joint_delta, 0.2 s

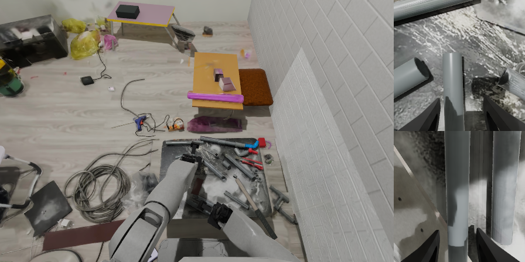R joints 5 -13 42 66 21 -38 23, 284 -23 26, 10 17 -98, 88 -48 0, 38. L joints 16 3 -28 -38 18 27 -5, 565 82 57, 42 -11 -90, -23 -97 1, 46. Torso joints -418. Base. Camera 160 58 1083, 50 1 -86, 1 -100 0

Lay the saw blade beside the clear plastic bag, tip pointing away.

R514495494550507489514501 L443549490379532532483501 B500500500
